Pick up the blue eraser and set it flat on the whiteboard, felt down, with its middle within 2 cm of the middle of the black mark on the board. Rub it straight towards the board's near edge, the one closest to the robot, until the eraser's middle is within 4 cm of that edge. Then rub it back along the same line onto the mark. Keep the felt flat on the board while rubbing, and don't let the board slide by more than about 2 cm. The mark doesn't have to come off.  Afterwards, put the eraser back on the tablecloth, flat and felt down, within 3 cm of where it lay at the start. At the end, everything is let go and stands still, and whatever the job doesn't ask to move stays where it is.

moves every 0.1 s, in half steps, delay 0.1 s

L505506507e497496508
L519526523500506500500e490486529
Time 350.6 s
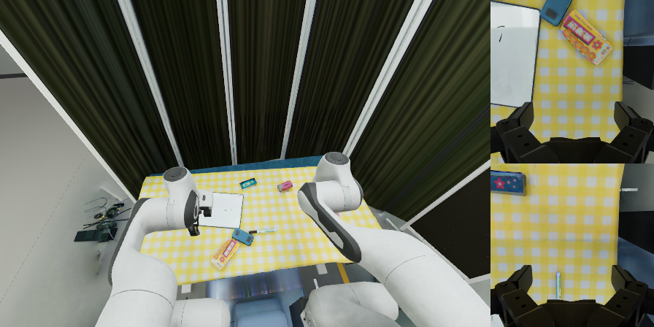C549 R569695352502600500509500400085e579610234 L446697339501600499507499400085e454611222

L543554544500512500500e480474562
L572592566500522500500e472460603
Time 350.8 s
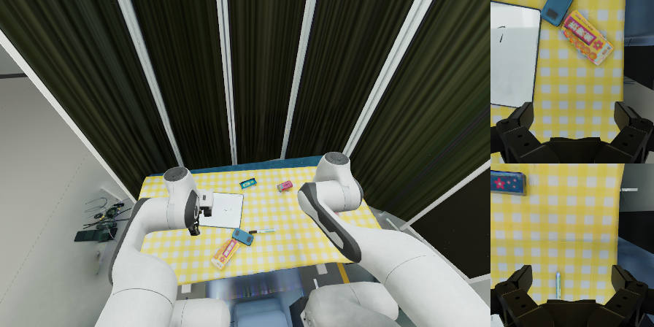C549 R569695352502600500509500400085e579610234 L446698341501600500506499400085e453611224

L603630576498528502500e473452644
L628664573496532501500e483454677
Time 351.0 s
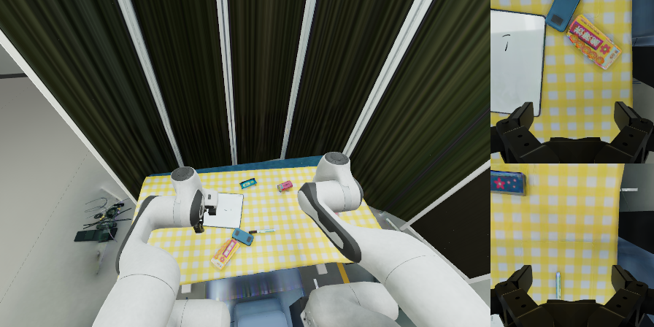C549 R569695352502600500509500400085e579610234 L451703346501600501500501400085e452608229

L646686559496534501500e502464700
L652698540496534501500e523478709
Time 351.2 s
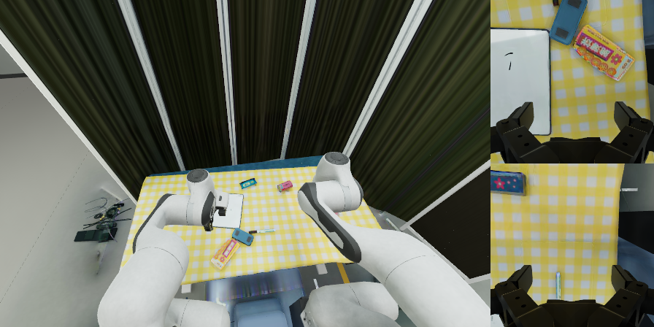C549 R569695352502600500509500400085e579610234 L460713351501600501491501400085e450605240

L651698518496532501500e544496703
L640688496498530502500e558512687
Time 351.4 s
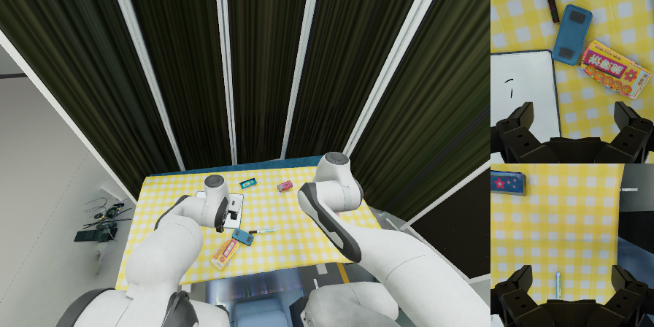C549 R569695352502600500509500400085e579610234 L472727354501600501481501402085e451603255

L619668481498526502500e566524660
L594636476498520500500e560528625
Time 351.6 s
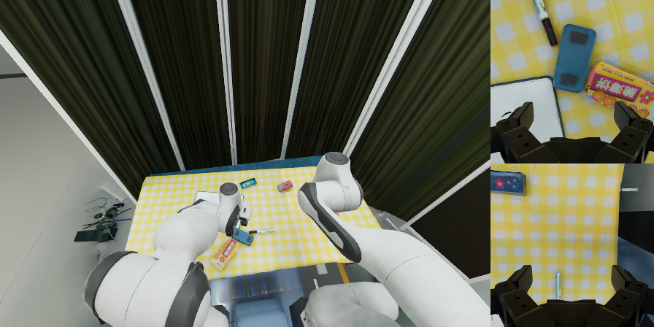C549 R569695352502600500509500400085e579610234 L482741354500600500473500404085e455604268

L561596478500512500500e545524585
L532554490e528516548
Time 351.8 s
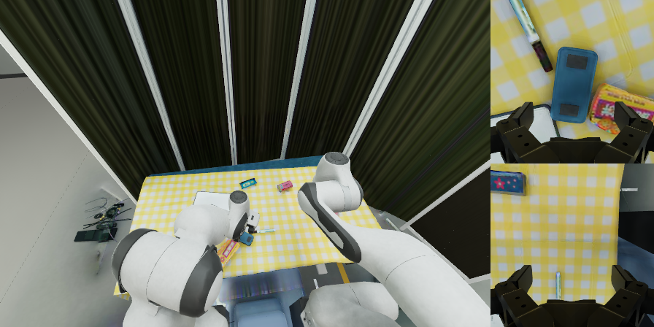C549 R569695352502600500509500400085e579610234 L490751351500600499467499406085e459605277

L512522500
L501504506
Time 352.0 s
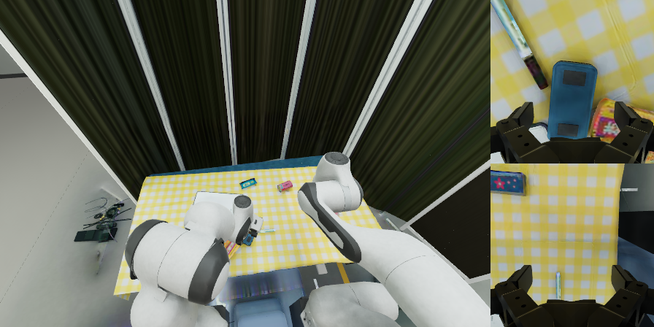C549 R569695352502600500509500400085e579610234 L493755350500600499464499407085e462607281

L499498508
L499498504
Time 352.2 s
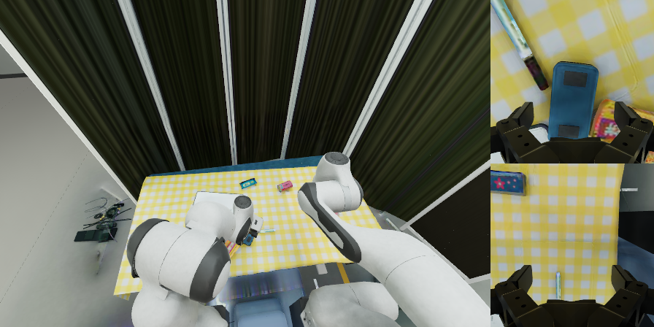C549 R569695352502600500509500400085e579610234 L492756350500600499465499407085e462607282

hold
hold
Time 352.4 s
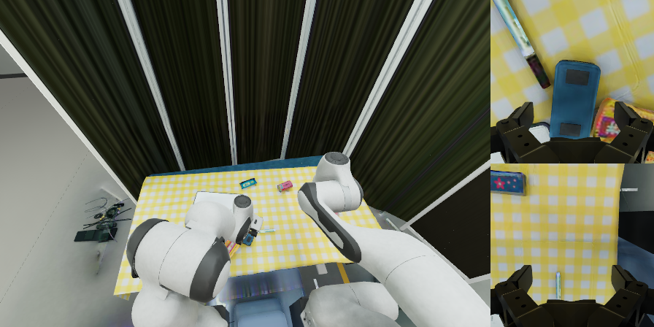C549 R569695352502600500509500400085e579610234 L492756351500600500465500406085e462607282

hold
hold
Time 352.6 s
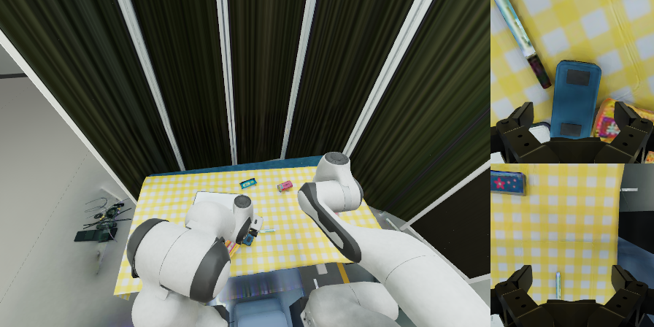C549 R569695352502600500509500400085e579610234 L493755351500600500465500406085e462607282

hold
hold
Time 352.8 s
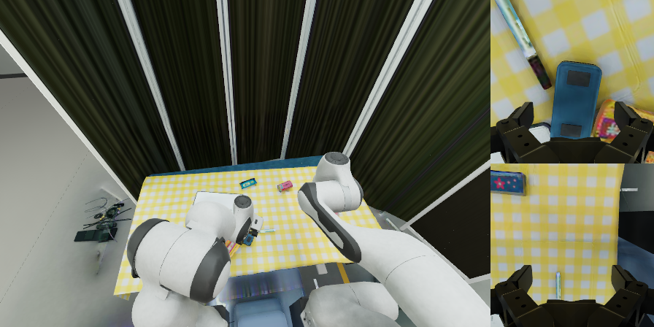C549 R569695352502600500509500400085e579610234 L493755351500600500466500406085e462607281

hold
L492526501500502500491
L488550502500502500491
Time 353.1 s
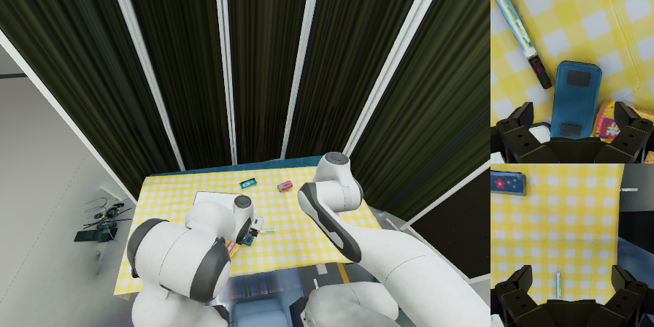C549 R569695352502600500509500400085e579610234 L493756351500600500466500406083e462607282

L488560500498502500494
L490562501
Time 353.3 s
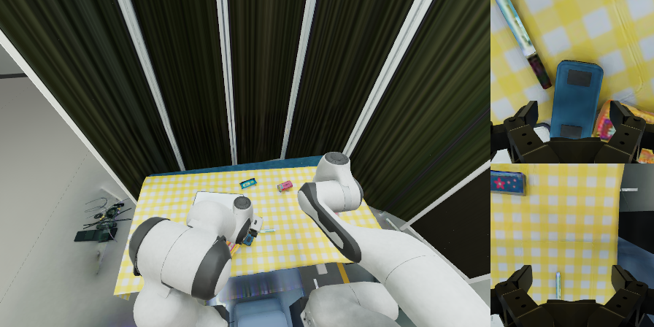C549 R569695352502600500509500400085e579610234 L492758351500600501466501406076e463608283

L494544503
L495526505
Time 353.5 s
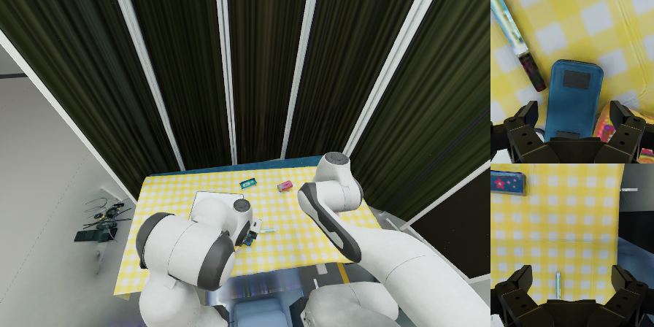C549 R569695352502600500509500400085e579610234 L491762350500600500466500406076e465609287

L499510510
L498502512
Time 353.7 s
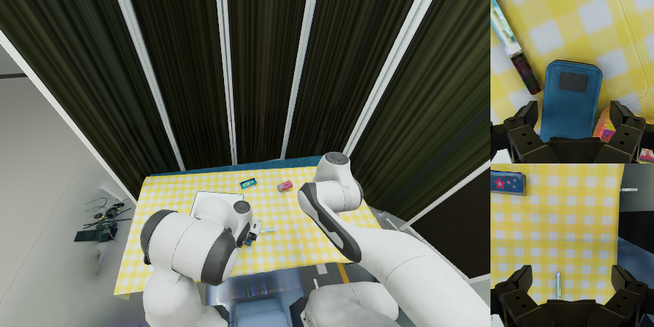C549 R569695352502600500509500400085e579610234 L491764350500600500466500406076e465610289

L498502512500504500460
L498502512500504500460
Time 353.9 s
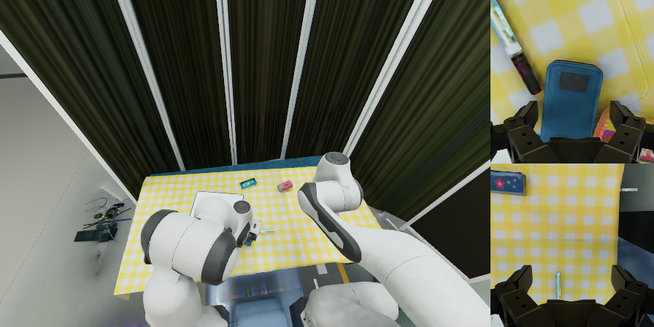C549 R569695352502600500509500400085e579610234 L491764350500600500466500406074e465610289

L499502510500504500460
L499504508500504500460
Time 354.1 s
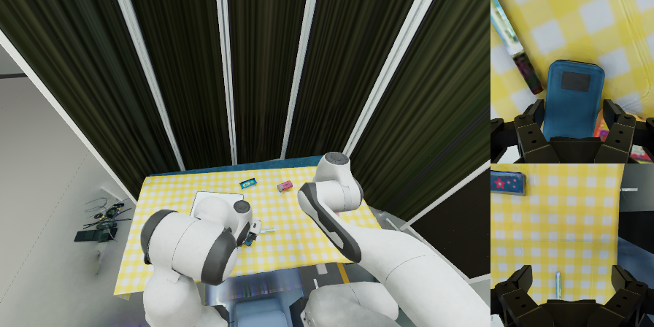C549 R569695352502600500509500400085e579610234 L491764350500600500466500406058e465610289

L498504504498504500460
L496506501498504500460
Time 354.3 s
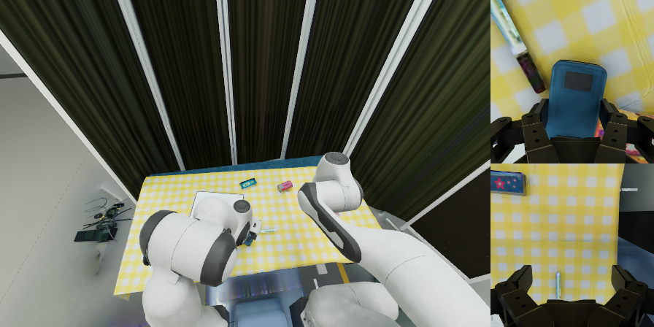C549 R569695352502600500509500400085e579610234 L492763351500600501466501406052e465610288

L496506501498502500460
L496506501498502500460
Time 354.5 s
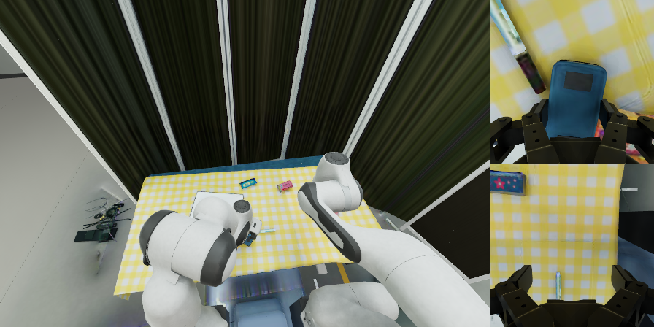C549 R569695352502600500509500400085e579610234 L492763351500600501465501406052e465610288

L496506501
L496506501
L496506501
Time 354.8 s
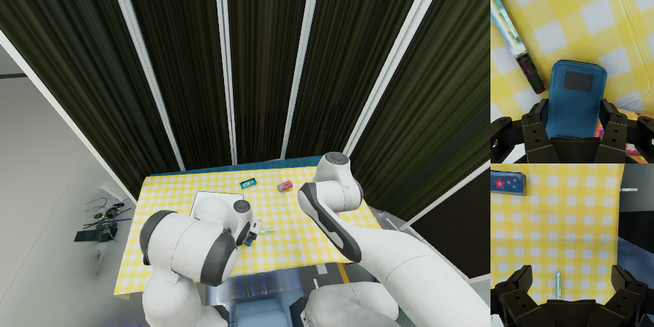C549 R569695352502600500509500400085e579610234 L492763351500600501465501406052e465610288

L496506501
L496488501
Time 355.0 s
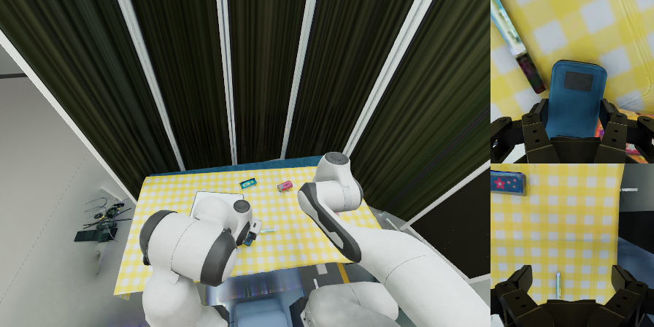C549 R569695352502600500509500400085e579610234 L491763351500600501464501407052e465610288

L498470502
L492444515498494500490
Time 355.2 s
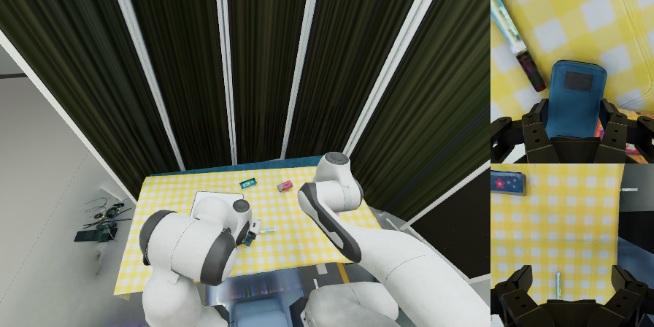C549 R569695352502600500509500400085e579610234 L491763351500600501464501407052e465610288

L486418530498488500490
L475418553498486500490
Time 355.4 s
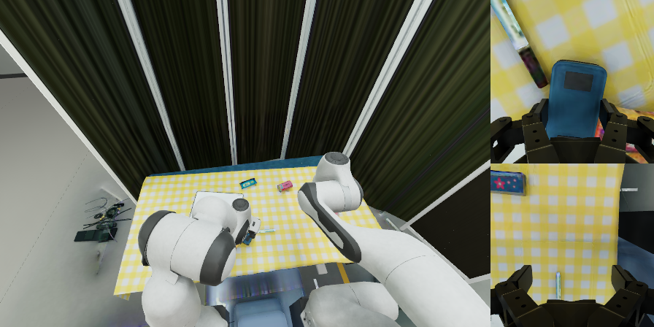C549 R569695352502600500509500400085e579610234 L490762353500600500465500406052e464609288

L465430568500486500490
L458450573500486500490
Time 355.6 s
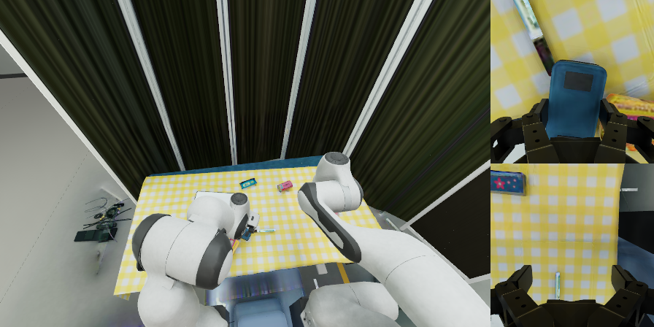C549 R569695352502600500509500400085e579610234 L488757358500600501468501405052e462608286

L467470550498490502490
L469482552496492501490
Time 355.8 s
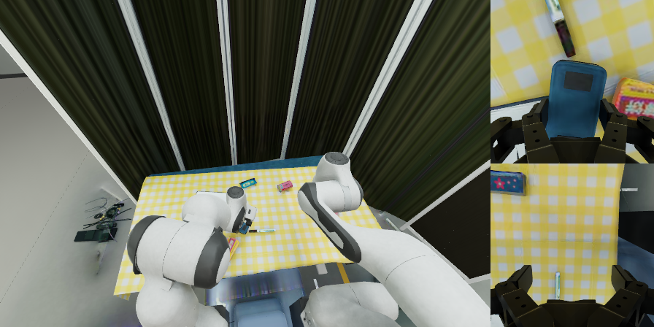C549 R569695352502600500509500400085e579610234 L485753364500600502472502404052e461608286

L472492559496492501490
L468494573496490501490
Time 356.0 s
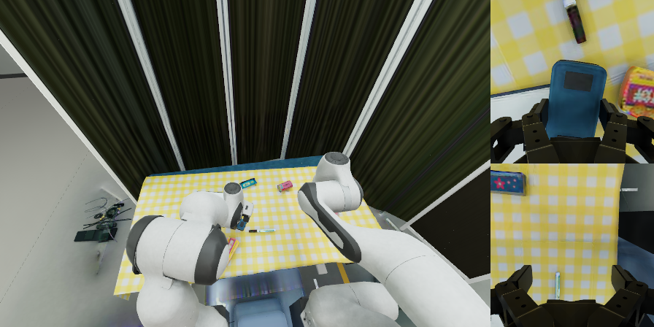C549 R569695352502600500509500400085e579610234 L482752368500600502474502404052e460609287

L476496559496492501490
L474498563494492499490
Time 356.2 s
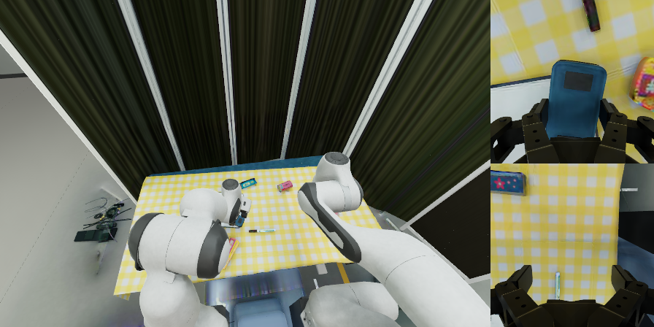C549 R569695352502600500509500400085e579610234 L479752373500600502476502403052e460610290

L473498567494490499490
L472498573496490499490
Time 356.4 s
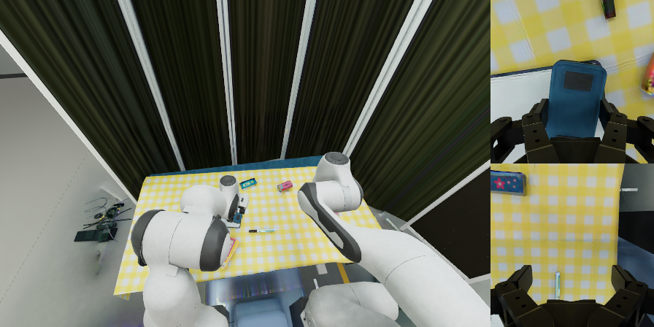C549 R569695352502600500509500400085e579610234 L476753377500600502478502402052e461611293

L476496563496492501490
L483506552496492501490
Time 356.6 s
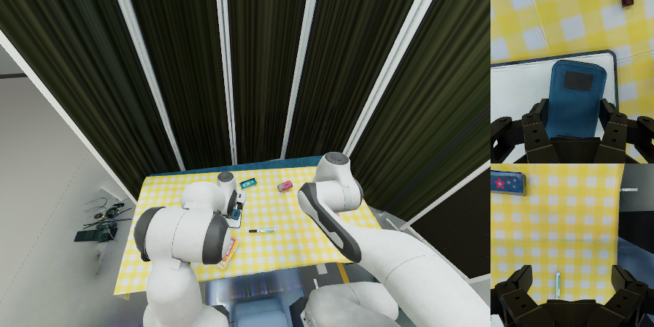C549 R569695352502600500509500400085e579610234 L473753383500600502480502402052e460613296

L491514539496492499490
L496518532496492499490
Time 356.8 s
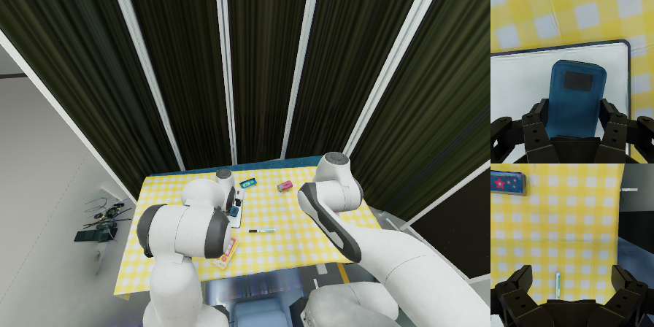C549 R569695352502600500509500400085e579610234 L471754387500600502482502402052e461614299

L497518526496492499490
L499510520496494499490
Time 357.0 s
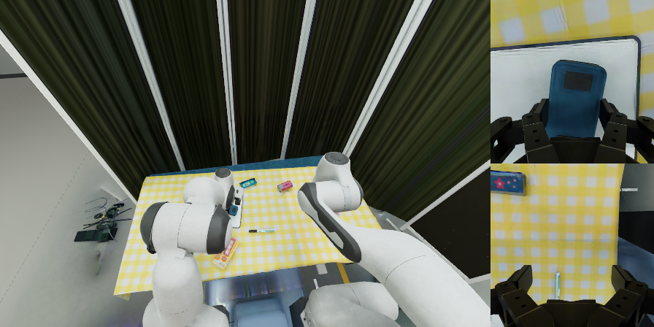C549 R569695352502600500509500400085e579610234 L470756389500600501484501401052e461616302

L504508515496492499490
L507506509498492500490
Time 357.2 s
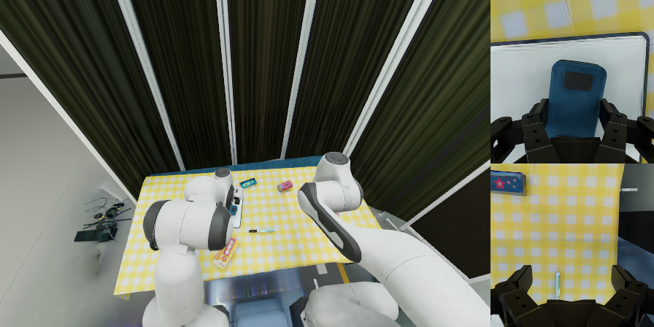C549 R569695352502600500509500400085e579610234 L469758391500600501485501401052e461617304

L507506505498490500490
L507506505498490500490
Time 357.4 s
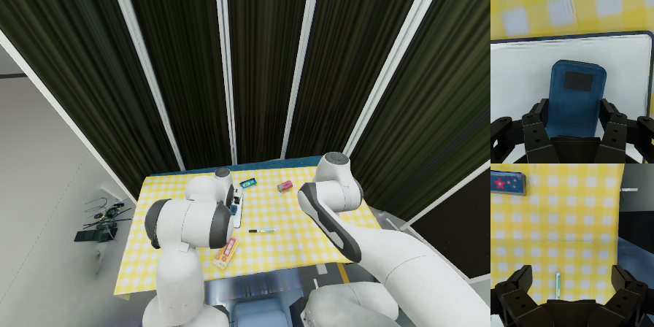C549 R569695352502600500509500400085e579610234 L469759391500600500486500401052e461618305

L509506505500490500490
L509506505500492500490
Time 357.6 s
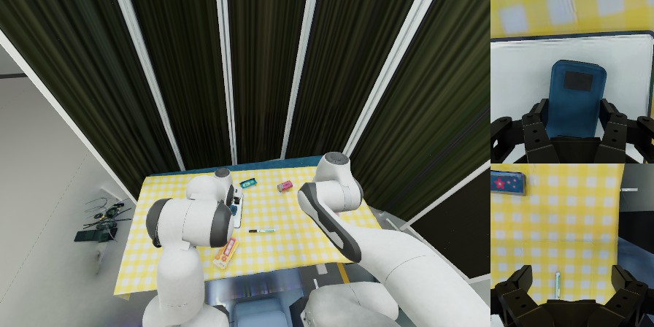C549 R569695352502600500509500400085e579610234 L469760391500600500487500401052e461619306

L509500505500492500490
L511496506502492500490
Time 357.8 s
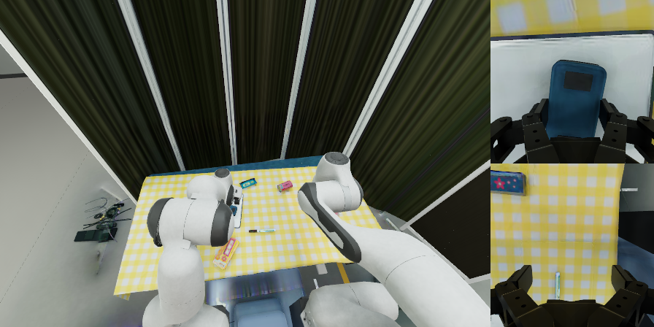C549 R569695352502600500509500400085e579610234 L468761391500600499488499401052e462620307

L511492506502494500490
L511490506502494500490
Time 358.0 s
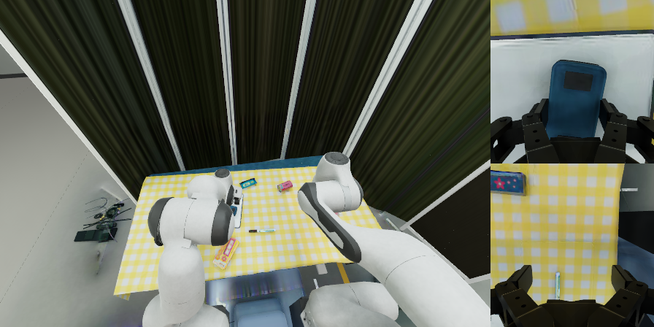C549 R569695352502600500509500400085e579610234 L468762391500600499488499401052e462620307

L511488506502494500490
L511490506502494500490
